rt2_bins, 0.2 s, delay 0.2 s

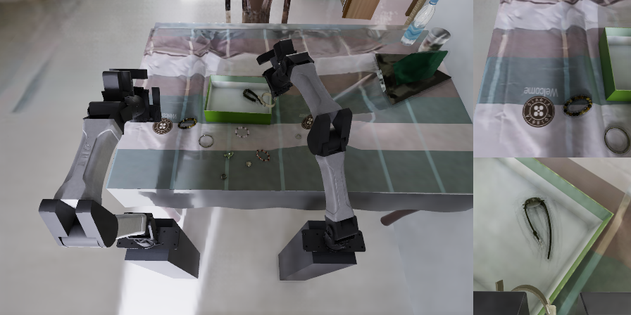R 529 -129 119, 45 25 -86, 55 -84 4, 7. L 337 302 234, 75 -2 -66, -2 -100 1, 74. Camera -181 8 886, 49 1 -87, 2 -100 0

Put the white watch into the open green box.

0 132 139 111 126 121 172 255 128 128 128 128 128 128 1
